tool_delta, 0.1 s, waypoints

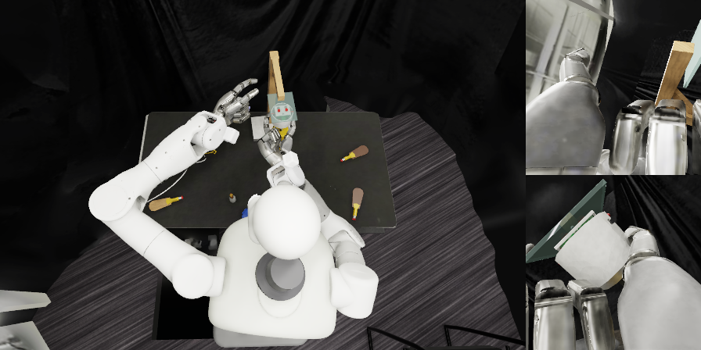R 75 871 537, 34 -50 80, 92 -1 -39, 71, tips -51 -61 203, -49 -146 202, -17 -80 100, 3 -81 93, 21 -87 83. L -12 760 567, 93 -30 21, 0 59 81, 92, tips -49 53 200, -50 162 198, -13 80 100, 8 81 93, 26 87 83. Camera 1275, 1 94 35, 100 -1 0

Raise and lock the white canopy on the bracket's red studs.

R503500502501500500457 L500500500500500502502t500500500i500500500r500500500
